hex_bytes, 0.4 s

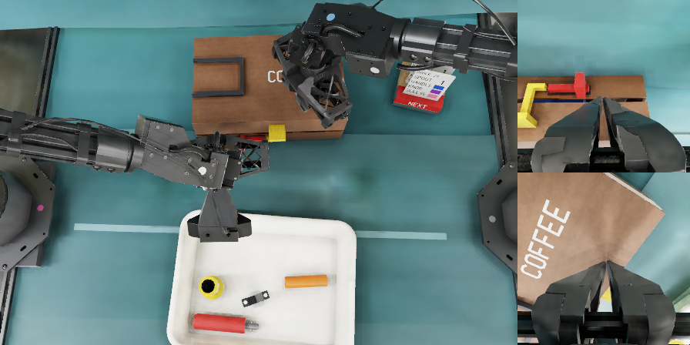R 65 685 333, 0 100 0, 52 0 -86, 0. L -73 726 265, 0 90 43, -100 1 -2, 0. Camera 792, -2 95 30, 100 2 0

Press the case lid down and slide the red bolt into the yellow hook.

81A8118867D481F807FFF805855956765803802FFF
